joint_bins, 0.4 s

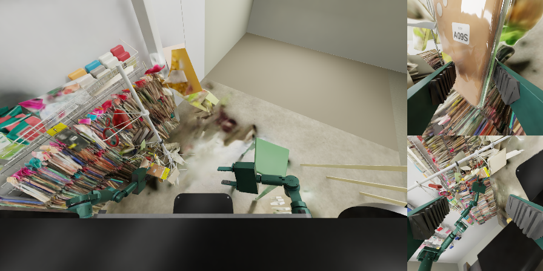R joints -121 106 110 -106 64 79 14, 245 -97 882, 20 88 -44, -56 -27 -79, 80. L joints 75 89 -35 10 135 36 -108, 359 408 559, 68 -14 -72, -71 12 -70, 52. Torso joints 35. Base. Camera 60 -1 1587, 51 0 -86, 0 -100 0

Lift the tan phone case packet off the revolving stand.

128 128 128 128 128 128 128 255 131 127 130 127 125 130 129 161 128 128 128 127
